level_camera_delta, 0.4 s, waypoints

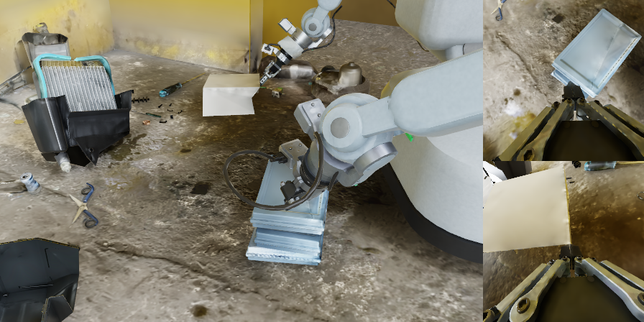R 49 613 1489, -67 73 -17, 3 25 97, 2. L 86 529 694, -23 84 49, 87 -5 49, 0. Camera 691, 0 52 85, 100 0 0

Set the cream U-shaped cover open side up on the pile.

R498489491497500500498 L499496503504499498513
